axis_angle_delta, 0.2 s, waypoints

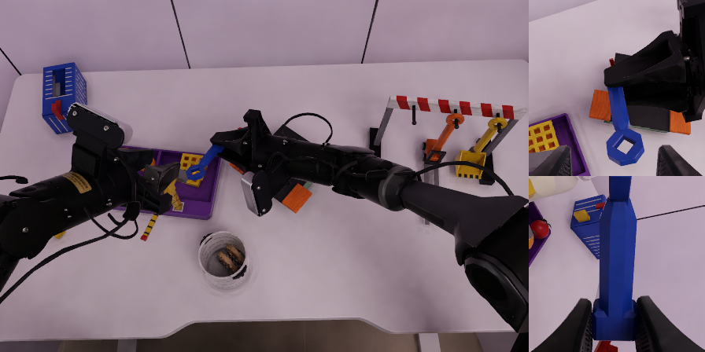R 363 89 214, 37 89 -28, 37 13 92, 19. L 280 160 310, 62 -46 -64, -53 -84 10, 39. Camera -6 7 850, 44 2 -90, -1 -100 -3

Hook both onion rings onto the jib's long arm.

right position: -0.7 0.4 0.4; rotation: 0.53 0.82 -0.24 6.6; gripper: 0.0
left position: 0.2 0.4 -0.5; rotation: 0.58 0.13 0.81 0.8; gripper: 4.0
